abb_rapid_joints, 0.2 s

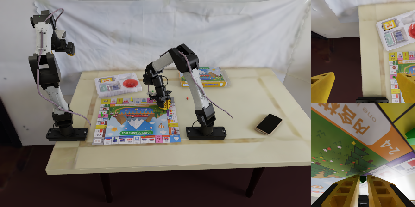R joints 43 121 79 -72 1 0, 207 -155 18, -29 -27 -92, 68 -73 0, 10. L joints 12 76 99 -85 7 12, 270 389 329, 48 -1 -87, -3 -100 0, 94. Camera -917 -80 923, 79 -1 -61, -1 -100 0
T_ROB_R: MoveAbsJ [43.1,121.5,79.3,-71.6,0.6,0.3], vmax, fine, tool0;
T_ROB_R: g_MoveTo 10.2;
T_ROB_L: MoveAbsJ [12.3,75.6,98.6,-84.7,7.2,12.3], vmax, fine, tool0;
T_ROB_L: g_MoveTo 94.0;

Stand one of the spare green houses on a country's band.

T_ROB_R: MoveAbsJ [43.0,121.5,78.4,-71.7,0.5,0.6], vmax, fine, tool0;
T_ROB_R: g_MoveTo 3.6;
